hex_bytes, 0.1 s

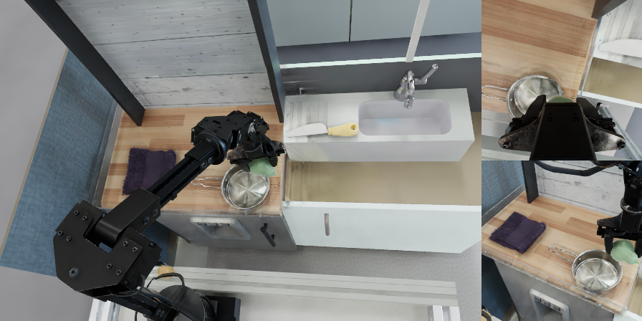R -107 646 286, 1 100 3, 99 -1 13, 41. Camera 703, -20 89 41, 98 22 0

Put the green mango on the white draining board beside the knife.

81784B80B80080282565E
